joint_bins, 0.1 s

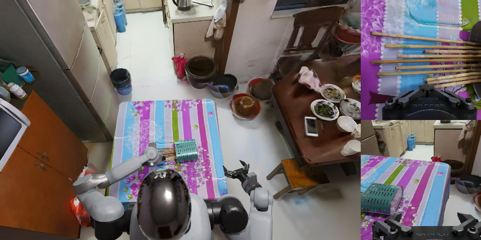R joints -120 74 71 135 20 -32 -38, 306 -342 218, 80 21 -56, 26 -97 0, 102. L joints 34 -52 36 -102 -118 24 -68, 420 74 12, 26 -13 -96, 4 -99 15, 0. Camera -102 -41 1403, 52 -2 -86, -6 -100 -1

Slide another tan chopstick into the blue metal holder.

128 128 128 128 128 128 128 255 128 136 127 123 125 130 131 0
